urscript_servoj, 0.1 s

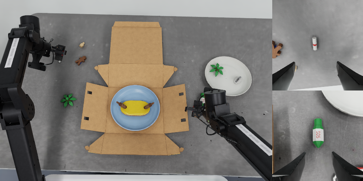R joints 13 77 38 -17 12 18, 321 -273 53, 56 -10 -82, -17 -99 0, 40. L joints 7 139 129 -56 8 -160, 569 345 71, 41 -10 -91, 26 97 1, 64. Camera -1 -2 848, 45 0 -89, 0 -100 0
servoj([0.2199, 1.3424, 0.6656, -0.2947, 0.2137, 0.3092]) # right
rq_move(138) # right
servoj([0.1276, 2.4191, 2.2505, -0.9716, 0.1432, -2.7851]) # left
rq_move(69) # left

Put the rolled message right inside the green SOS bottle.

servoj([0.1876, 1.4547, 0.6817, -0.1862, 0.1919, 0.2790]) # right
servoj([0.1181, 2.4664, 2.2222, -0.8946, 0.1436, -2.8128]) # left
rq_move(187) # left
